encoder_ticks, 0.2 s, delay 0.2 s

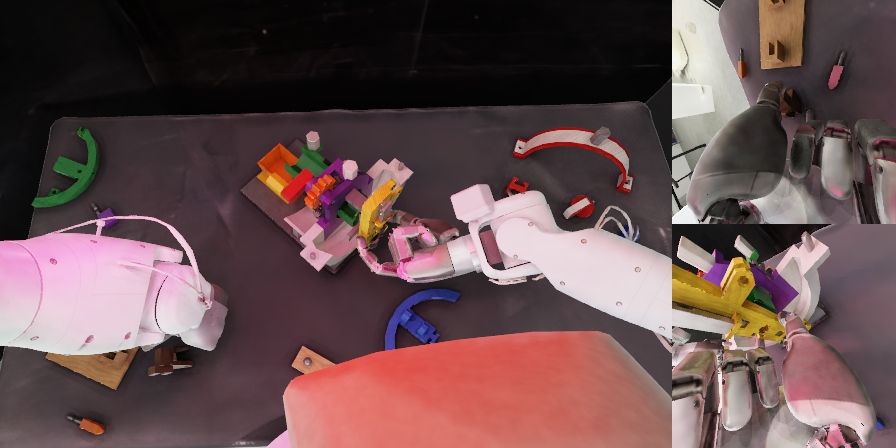R joints 67 -44 -1 90 119 -43 -21, 438 6 121, 68 70 -22, 72 -70 0, 43, tips -51 -69 200, -49 -122 201, -25 -78 96, -5 -81 91, 14 -87 81. L joints 125 -31 -84 111 -130 -1 15, 291 329 51, 4 65 -76, 20 -75 -63, 58, tips -53 62 199, -52 130 199, -27 76 99, -5 79 94, 13 84 84. Camera 175 75 803, 37 -1 -93, -3 -100 0
2805,1543,2033,3069,3402,1554,1811,43,-51,-69,200,-49,-122,201,-25,-78,96,-5,-81,91,14,-87,81,3466,1691,1097,3307,569,2036,2215,58,-53,62,199,-52,130,199,-27,76,99,-5,79,94,13,84,84

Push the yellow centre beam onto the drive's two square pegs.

2807,1540,2034,3073,3406,1553,1814,55,-53,-64,201,-50,-126,201,-25,-78,96,-5,-81,91,14,-87,81,3466,1691,1097,3307,569,2036,2215,61,-53,62,199,-52,130,199,-26,76,99,-5,79,94,13,84,84
